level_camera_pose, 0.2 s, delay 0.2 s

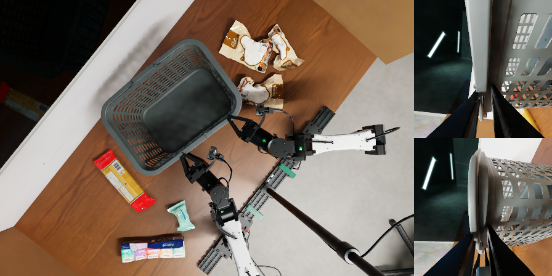R 81 925 97, -84 9 54, 17 98 10, 17. L -75 962 -22, -70 1 71, 14 98 12, 18. Camera 1275, 0 100 4, 100 0 0
R520731274416509554517598510017 L481740245430501571514598512018

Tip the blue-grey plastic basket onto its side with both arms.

R513711269414509551526593527000 L477733241428497569530588535000
